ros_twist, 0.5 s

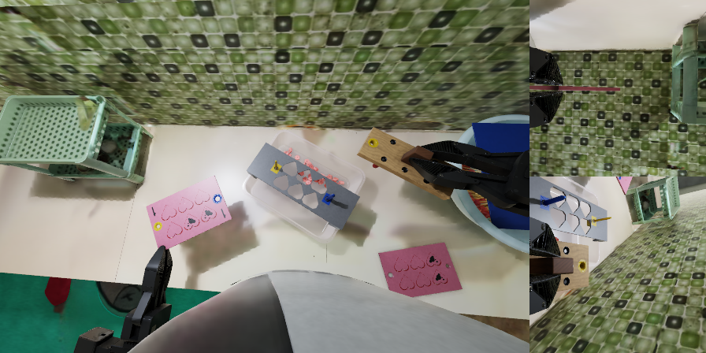R 292 -214 238, 45 79 -43, 87 -49 0, 18. L 83 303 141, 100 -4 0, 0 0 100, 5. Camera 144 44 607, 26 8 -96, 6 -100 -6

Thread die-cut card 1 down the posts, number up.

right_twist: {linear: {x: 0.000, y: 0.000, z: 0.000}, angular: {x: 0.00, y: 0.00, z: 0.00}}
right_gripper: {position: 0.000}
left_twist: {linear: {x: 0.090, y: -0.068, z: 0.055}, angular: {x: 0.00, y: -0.01, z: -0.31}}
left_gripper: {position: 0.000}
